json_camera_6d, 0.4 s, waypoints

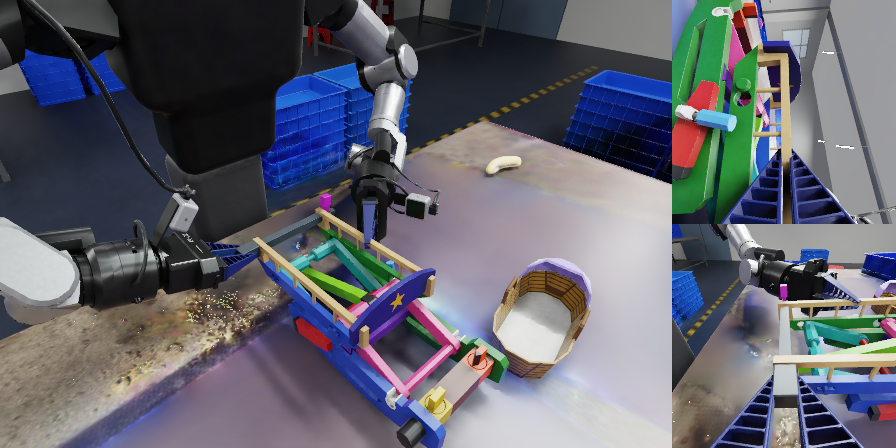R -144 46 672, 73 -18 66, 66 42 -62, 22. L 54 31 672, -7 58 -82, -5 -82 -57, 9. Camera 550, 0 -80 -60
{"right": {"position": [-0.144, 0.046, 0.672], "rotation": [0.167, -0.889, -0.425, 0.659, 0.422, -0.623], "gripper": 0.022}, "left": {"position": [0.054, 0.031, 0.672], "rotation": [0.997, 0.000, -0.082, -0.047, -0.818, -0.573], "gripper": 0.009}}

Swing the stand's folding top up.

{"right": {"position": [-0.098, 0.011, 0.581], "rotation": [0.213, -0.854, -0.475, 0.658, 0.485, -0.576], "gripper": 0.000}, "left": {"position": [0.100, 0.001, 0.585], "rotation": [0.998, 0.052, -0.044, 0.013, -0.780, -0.626], "gripper": 0.000}}
